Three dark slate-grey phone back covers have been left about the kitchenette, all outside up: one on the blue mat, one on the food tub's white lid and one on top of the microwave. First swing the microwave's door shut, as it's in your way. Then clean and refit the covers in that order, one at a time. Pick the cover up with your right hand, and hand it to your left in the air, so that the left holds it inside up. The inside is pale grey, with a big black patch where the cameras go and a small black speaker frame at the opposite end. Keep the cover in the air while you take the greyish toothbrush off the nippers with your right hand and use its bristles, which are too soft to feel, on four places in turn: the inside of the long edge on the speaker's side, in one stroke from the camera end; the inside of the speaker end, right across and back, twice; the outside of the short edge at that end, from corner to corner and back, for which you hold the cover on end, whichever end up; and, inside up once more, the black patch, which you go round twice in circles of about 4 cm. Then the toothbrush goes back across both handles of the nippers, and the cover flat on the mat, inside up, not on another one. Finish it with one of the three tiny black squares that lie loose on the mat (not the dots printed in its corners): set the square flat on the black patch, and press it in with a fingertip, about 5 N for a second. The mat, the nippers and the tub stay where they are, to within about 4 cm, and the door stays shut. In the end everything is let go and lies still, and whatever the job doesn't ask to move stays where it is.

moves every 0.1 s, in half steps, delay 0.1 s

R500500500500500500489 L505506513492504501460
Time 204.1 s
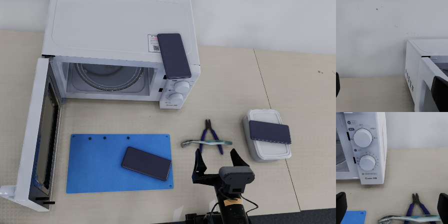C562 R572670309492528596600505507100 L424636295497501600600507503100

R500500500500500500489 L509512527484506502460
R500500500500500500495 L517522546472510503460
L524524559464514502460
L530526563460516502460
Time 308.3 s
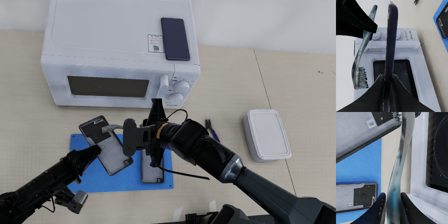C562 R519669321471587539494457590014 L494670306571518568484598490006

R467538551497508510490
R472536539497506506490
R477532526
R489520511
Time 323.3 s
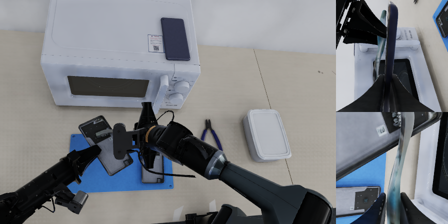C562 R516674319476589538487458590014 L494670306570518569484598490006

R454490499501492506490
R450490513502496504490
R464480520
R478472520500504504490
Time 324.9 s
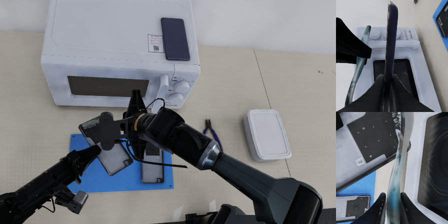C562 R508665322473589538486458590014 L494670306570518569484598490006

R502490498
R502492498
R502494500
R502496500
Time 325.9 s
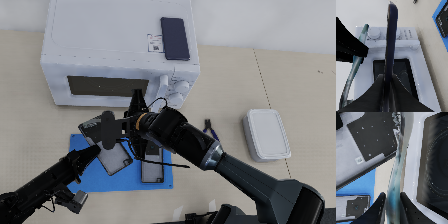C562 R509664322472588538487458590014 L494670306571518568484598490006

R553508509490506497490 L531546509492524515495
R567516509486506495490 L543562510490532521495
R578526508483506492490 L545570513488538523495
R580532506479506490490 L545574511487542525495
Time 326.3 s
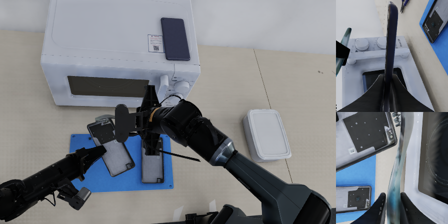C562 R517664325474590535491462592014 L498677307577527558473596490006

R580538502479504490490 L543576510487542525495
R578542500477502488490 L539578510487542525495
R577548498477502488490 L535578514487540525495
R577550496477502488490 L531578513487540525495
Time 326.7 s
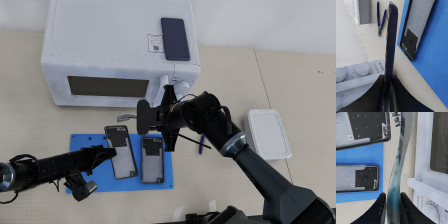C562 R530668327479594526493472596014 L505689309583542537458590493006

R575556494475502487490 L525580513490534523495
R575558490475500487490 L519582510490530519495
R576560488475500489490 L511578507493518513495
R574558485475500489490 L506570505495510508495
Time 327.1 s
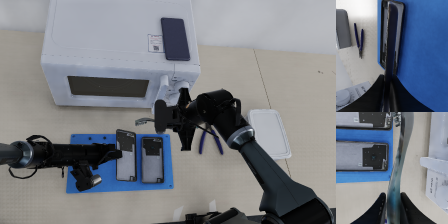C562 R543674327485597517494482598014 L509701311583553518446584499006

R574560485475500489490 L502552504
R572558485475498491490 L502536504
R572560487475498491490 L505516509
R569562489475498491490 L505506509
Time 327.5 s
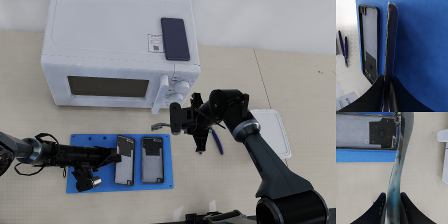C562 R555681327489599507494492599014 L508710310582556514443582500006

R567564491475498491490 L503506508
R567564493475496491490 L503506506
R569564497475494491490 L503504506
R568564501475494489490 L503504506
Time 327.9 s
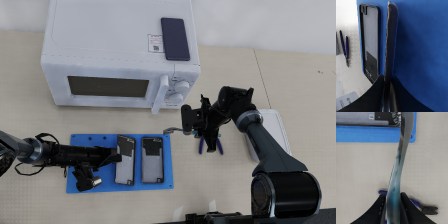C562 R566690328492600496494504600014 L509710310582555514444583500006

R570562507477494490490 L501504506
R569560509479494490490 L500504504
R567560509481494492490
R563558508481494492490
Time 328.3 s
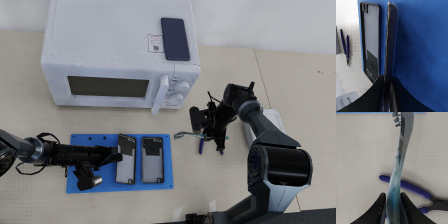C562 R577700329497599484493516599014 L509710311582555515445583500006

R546542505487494493490
R534542503490494495490
R528542501492496495490
R526544503492496495490
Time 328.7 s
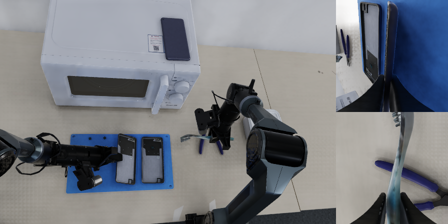C562 R583706330499597478492522597014 L509710311582555515445583499006

R520534502494496497490
R514530499
R510530499
R508530497
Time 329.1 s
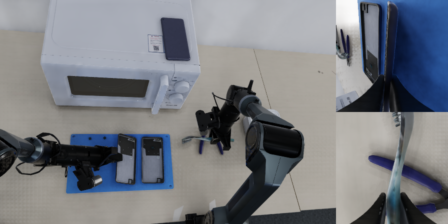C562 R586711331500597476492524597014 L509710311582555515445583499006

R507530495
R507528493
R505528490494498497490
R505530488494498497490
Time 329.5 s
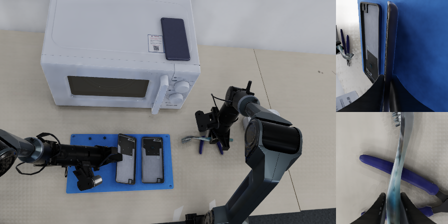C562 R586714332500597477492523597014 L509710311582555515445583499006

R503524486494498497490
R503518488
R503514486
R502512484494498497490
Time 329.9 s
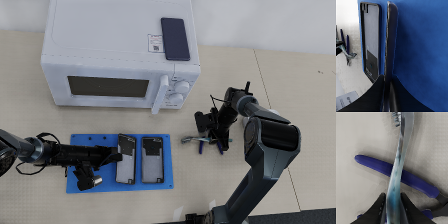C562 R587716333500597477492523597014 L509710311582555515445583499006

R502512484494498497490
R501512486
R501510488
R501506492
R500502496
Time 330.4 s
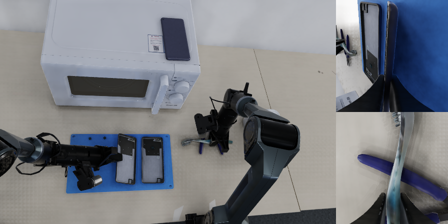C562 R587717331501597475492525596014 L509710311582555515445583499006

hold
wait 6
R498502498500500502518 L500500500500500500537
R500502498500500502518 L500500500500500500537
R498502498500500500513 L502498498500500500526
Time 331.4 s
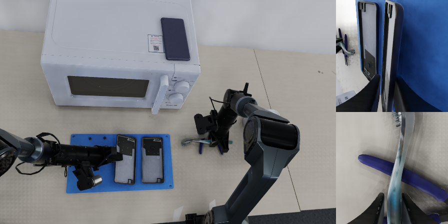C562 R587717331501597474492526596023 L508711311582556515444583499025

R499500506 L508490497500502496507
R499500506 L506492497
R499500506 L506492497
R499500506 L506492497
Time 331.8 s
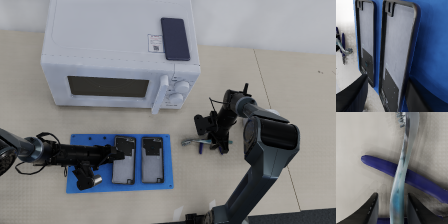C562 R587717330501596474492526596030 L508711312581556515443582498041

R499496506 L504492496
R499494506 L500492498
R497478508 L486494499
R497464510 L472494497
R483446504504504500500 L455480491
R468430497506508501500 L445466486500502502500
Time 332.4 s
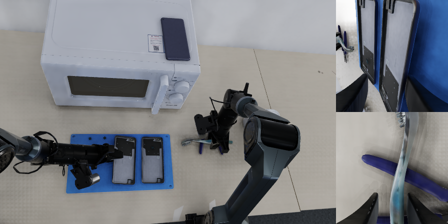C562 R587716330502597474492526596030 L506711312582555516445583497041

R447436487510514499500 L455450471492496503500
R430450473510520499500 L466442456481492504500
R419466464508524501500 L484448440471484507500
R417474465510526501500 L497458429463478510500
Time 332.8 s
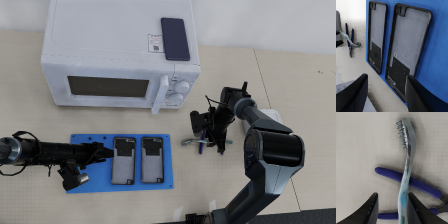C562 R579707328502598479497521598030 L500701309582556516445583491041

R414480471514526499500 L508466420459476510500
R414482473514526499500 L510468419459474510500
R412484475514526499500 L508470420459472510500
R412486477514528501500 L506472422461470508500
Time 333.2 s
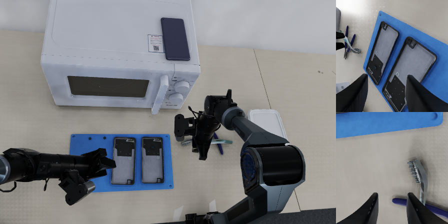C562 R566705323502599485509515598030 L502693297578561514445577467041

R411488481514530501500 L503478434467474507500
R411490485514530501500 L500484446473478505500
R409490489512532503500 L495492467485486507500
R408490493512534503500 L494500483493492505500
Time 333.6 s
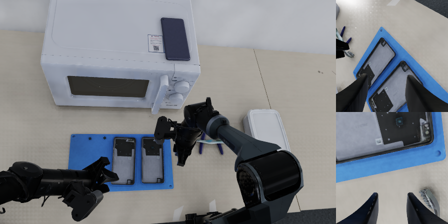C562 R554705319502599489521510597030 L504688288575565513450569448041

R410490499512536505500 L491506493
R407488505512536505500 L492506497
R406488515512538505500 L492506497
R406490519510540505500 L492504497
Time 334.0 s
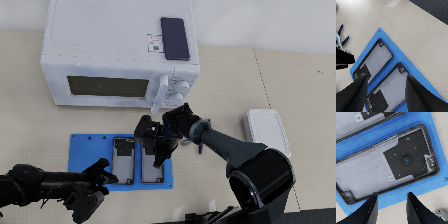C562 R538705317500600495540505591030 L504688286574566513451566444041

R407490521510542505500 L494504499
R407490523509542507500 L496502500
R407488523509542507500
R407488523510544505500
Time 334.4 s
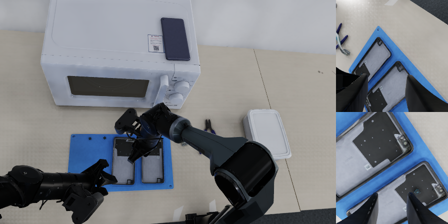C562 R525705318499600498557502582030 L503688286573567514450566444041

R407488521510544505500
R410488519508544505500
R412488517508542505500
R414486515506542505500
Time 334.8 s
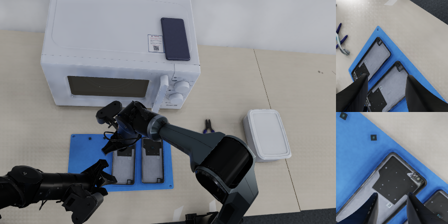C562 R508705322496600505577500564030 L503688286573567514450566444041

R414486515506540505500
R422486516506538505500
R444488512504528502500
R456488514504524502500
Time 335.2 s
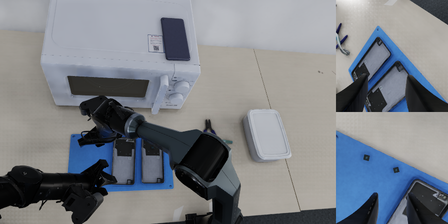C562 R495705324495600508588500548030 L503688286573567514450566444041

R460488514504522502500
R462486516504520502500
R467486513504518502500
R477486510502512502500
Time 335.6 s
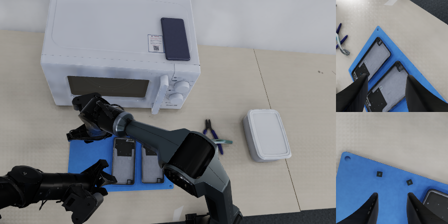C562 R487706327495599511593500536030 L503688286573567514450566444041

R481486508502510502500
R481484508502510500500
R481484508502512500500
R481486508502510502500
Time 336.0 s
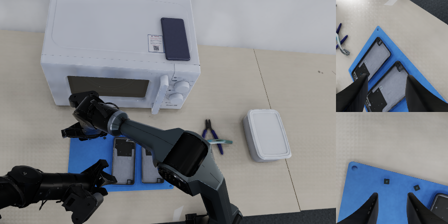C562 R484706328495599512595501530030 L503688286573567514450566444041

R481486508502510502500
R485486507502508500500
R492484503
R496484502
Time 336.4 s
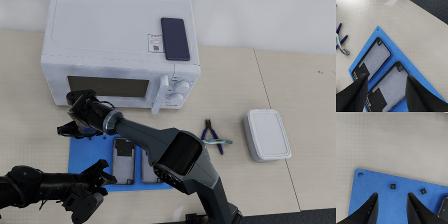C562 R482706329495599512597501526030 L503688286573567514450566444041

R498484502
R498486504
R498486504
R498488502
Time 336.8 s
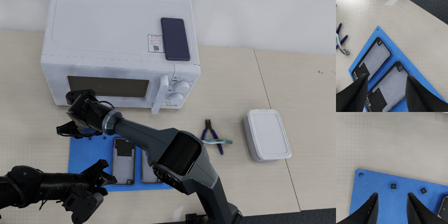C562 R482706329496599513597501525030 L503688286573567514450566444041

R498492500
R498494500
R500496500
R500496502
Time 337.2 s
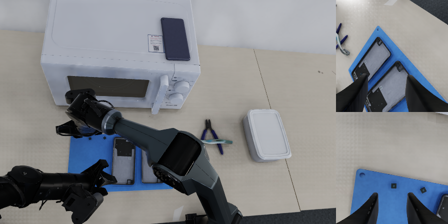C562 R481705329496599513597500525030 L503688286573567514450566444041

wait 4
R500512502500500502491
R500528502500500502491
R502542502500500502495
R502552500
R504556500
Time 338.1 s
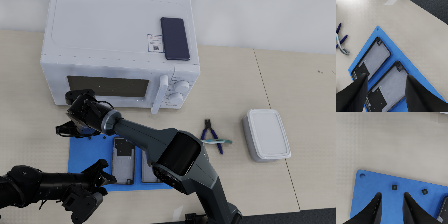C562 R481706329495599513597501525022 L503688286573567514450566444041

R504548500
R504540500500502498500
R504536502
R504536500
